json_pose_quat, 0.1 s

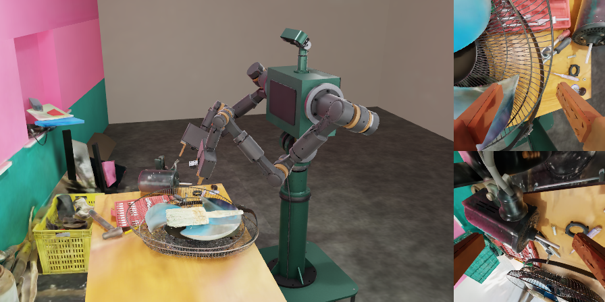R 427 -264 146, 55 14 -82, -81 35 -48, 72. L 470 58 183, 19 -35 -92, -22 -93 31, 43. Camera 942 1678 911, -32 -88 -34, -94 34 0
{"right": {"position": [0.427, -0.264, 0.146], "rotation": [0.276, -0.561, 0.773, -0.110], "gripper": 0.072}, "left": {"position": [0.470, 0.058, 0.183], "rotation": [0.168, 0.975, -0.095, 0.113], "gripper": 0.043}}

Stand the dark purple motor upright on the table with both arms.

{"right": {"position": [0.432, -0.257, 0.140], "rotation": [0.253, -0.545, 0.774, -0.201]}, "left": {"position": [0.466, -0.005, 0.178], "rotation": [0.231, 0.959, -0.118, 0.118], "gripper": 0.037}}
